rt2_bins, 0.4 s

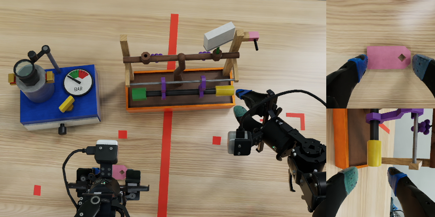R 364 -158 95, 71 57 -41, 46 7 89, 37. L 208 103 14, 50 1 -87, 2 -100 0, 61. Camera 54 -15 910, 33 2 -94, 6 -100 0

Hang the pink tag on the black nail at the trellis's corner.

0 128 128 128 128 128 128 152 128 127 129 127 127 128 205
